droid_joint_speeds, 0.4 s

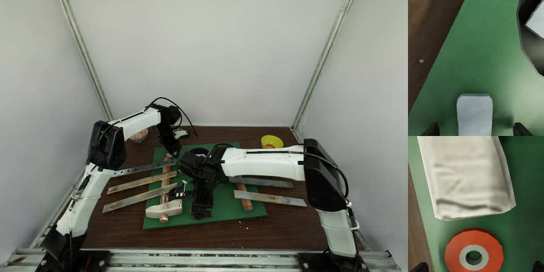R joints 67 121 98 -56 -5 -23, 167 22 70, 0 21 -98, 100 0 1, 86. L joints -27 143 132 -72 4 26, 455 157 56, 9 -12 -99, -80 -61 0, 62. Camera -167 7 665, 77 0 -63, 1 -100 1

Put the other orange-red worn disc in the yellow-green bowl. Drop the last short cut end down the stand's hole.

[0.00, 0.01, -0.07, 0.09, 0.00, 0.00, 0.01, 0.00, 0.00, 0.01, 0.00, 0.00, 0.00, 0.30]
